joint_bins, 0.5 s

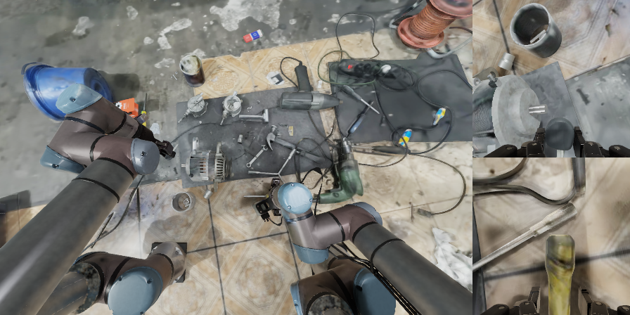R joints 107 -92 148 -145 -91 -71, 254 -105 16, 0 0 -100, -100 1 0, 44. L joints 82 -88 121 -114 -109 4, 413 309 131, -17 -31 -94, 15 93 -33, 33. Camera 258 40 739, 23 1 -97, 0 -100 -1

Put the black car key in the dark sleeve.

128 128 128 128 128 128 129 131 103 146 191 85 36 0
